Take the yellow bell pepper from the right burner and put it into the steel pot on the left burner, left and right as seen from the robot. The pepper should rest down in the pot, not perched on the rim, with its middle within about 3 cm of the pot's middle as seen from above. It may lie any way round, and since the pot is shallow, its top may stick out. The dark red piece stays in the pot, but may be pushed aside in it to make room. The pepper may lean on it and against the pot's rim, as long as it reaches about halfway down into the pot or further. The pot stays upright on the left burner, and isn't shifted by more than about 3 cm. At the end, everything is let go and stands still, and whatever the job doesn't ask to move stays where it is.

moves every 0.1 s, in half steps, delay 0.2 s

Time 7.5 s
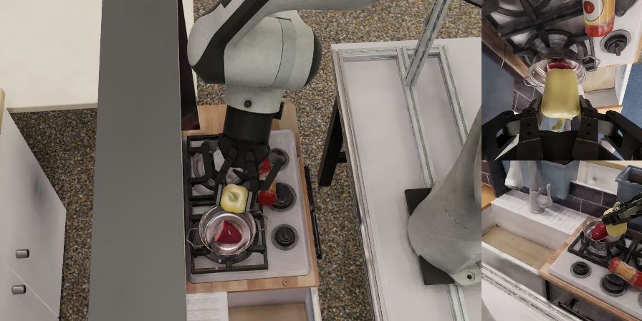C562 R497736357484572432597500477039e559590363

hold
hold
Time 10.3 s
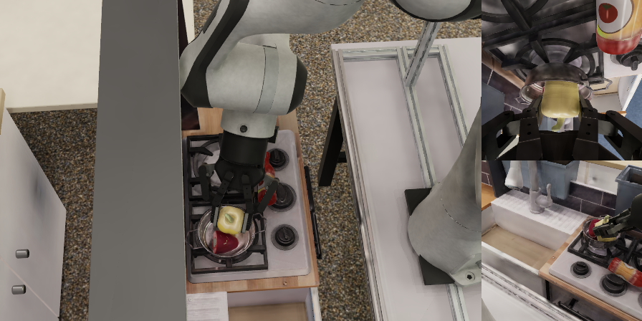C562 R495747352484570431597500477039e548597365

R501498504500500500512
R506466515
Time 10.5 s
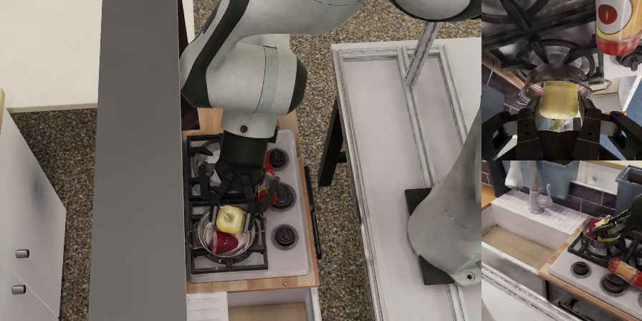C562 R495747353484570431597500477050e548597366

R514436528
R524414532500502500512
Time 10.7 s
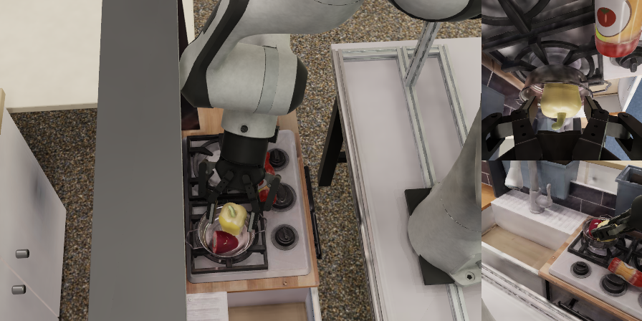C562 R496747353484571431597500477058e549596365

R532418529500500500512
R535424521498498498524
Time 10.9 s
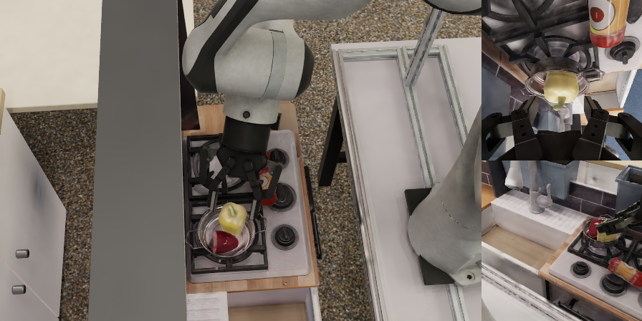C562 R497739357483571431597500477059e555592364

R535422521498500498515
R523454511500500500515
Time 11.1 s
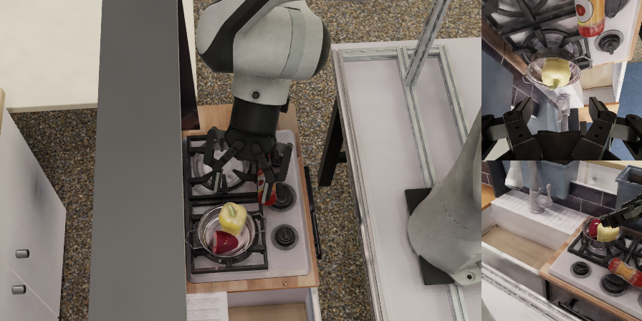C562 R500731360483571431597500477070e565589362

R512486500500500500506
R503508494
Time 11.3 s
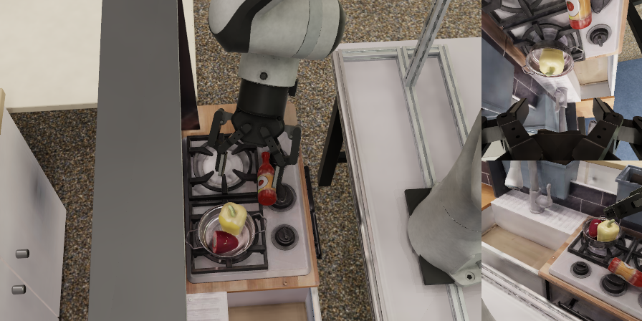C562 R503724362483571431597500476082e572586361

hold
R498496500
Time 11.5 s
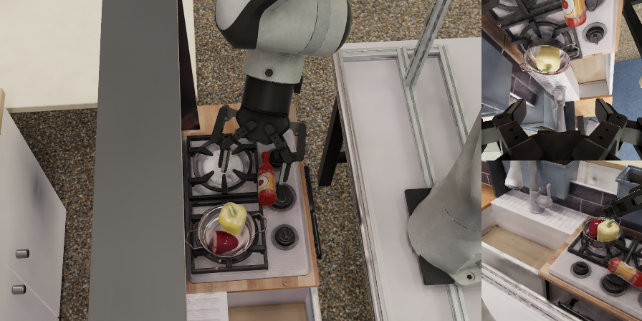C562 R504723362483571431597500477085e574586360

hold
hold
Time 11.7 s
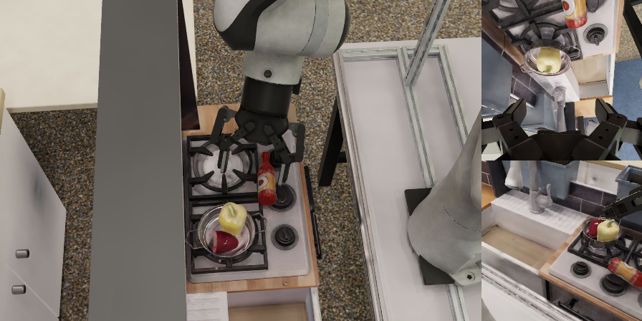C562 R503724362483571431597500477085e574586360

hold
hold
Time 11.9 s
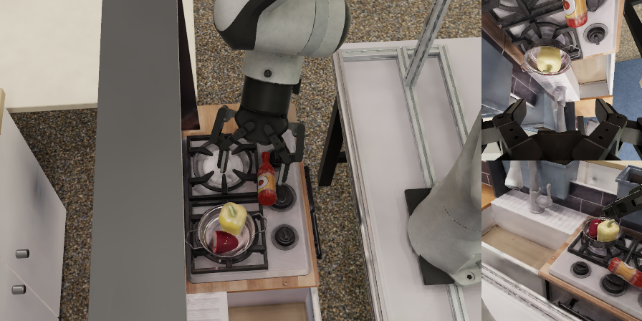C562 R503723362483571431597500477085e574586360

hold
hold
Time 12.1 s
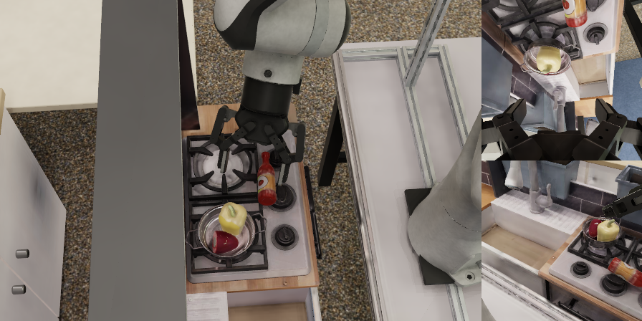C562 R503723362483571431597500477085e574586360

hold
hold
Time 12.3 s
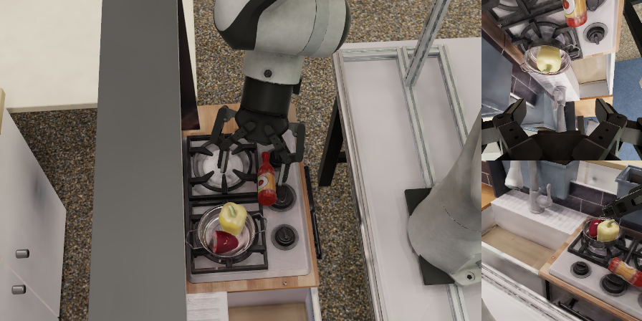C562 R503723362483570431597500477085e574586360

hold
hold
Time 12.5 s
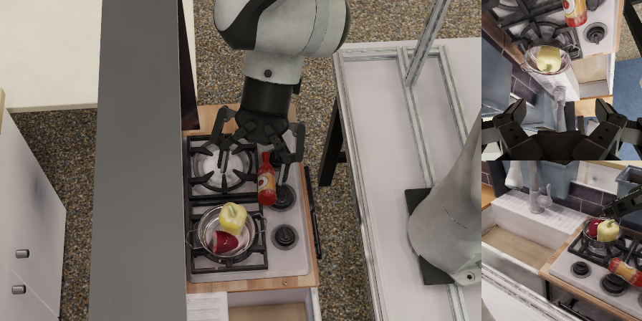C562 R503723362483570431597500477085e574586360

hold
hold
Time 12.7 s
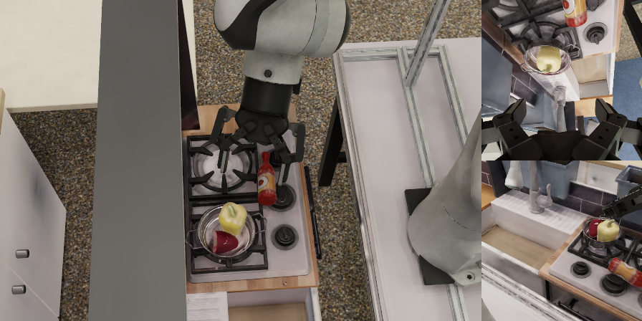C562 R503723362483570431597500476085e574586360

hold
hold
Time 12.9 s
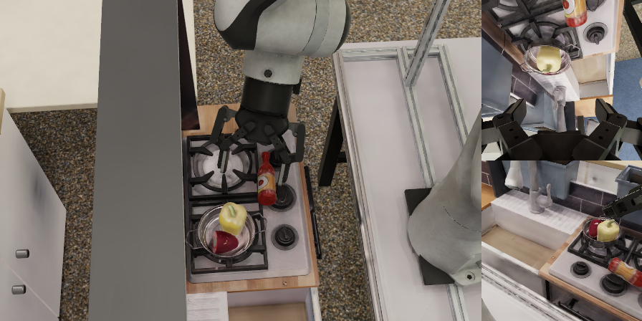C562 R503723362483570431597500476085e574586360

done
